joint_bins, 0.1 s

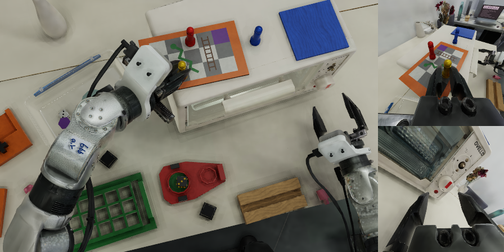R joints -3 -42 -4 13 6 -23 2, 321 -292 68, 100 6 -4, 8 -76 64, 53. L joints -84 42 -38 12 -61 46 -20, 392 -27 211, 46 -79 -39, -86 -51 1, 10. Camera 142 16 819, 25 -5 -97, -21 -98 0

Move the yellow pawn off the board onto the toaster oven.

128 128 128 129 128 127 129 168 128 128 128 128 128 128 128 0
